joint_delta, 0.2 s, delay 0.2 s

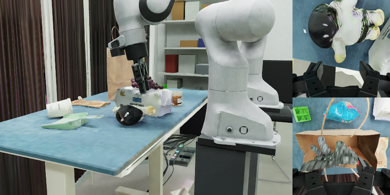R joints -9 6 19 -105 -1 111 146, 580 -150 338, 0 1 -100, 0 100 1, 55. L joints 53 -35 -63 -163 -43 123 -33, 289 221 126, -20 -6 -98, 30 -96 0, 62. Camera -151 1079 279, 44 -88 -19, -89 -45 0

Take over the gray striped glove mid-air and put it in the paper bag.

R505522496443488581507461 L513525471491488536497501
